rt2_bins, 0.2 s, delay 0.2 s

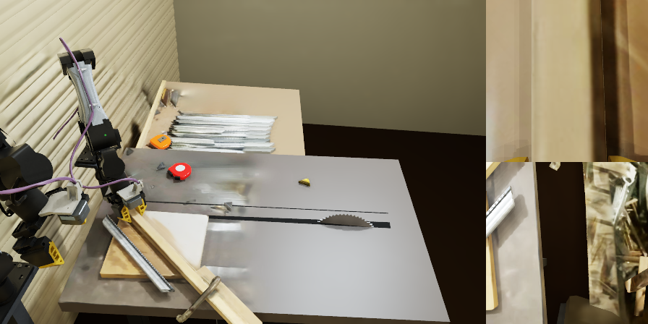R 274 -349 306, 48 0 -87, 0 -100 0, 93. L 252 -28 30, 40 -36 -84, -66 -75 1, 29. Camera 676 -855 958, -10 76 -64, 99 13 0

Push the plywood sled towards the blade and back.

0 128 128 128 128 128 128 0 142 129 127 129 127 128 255
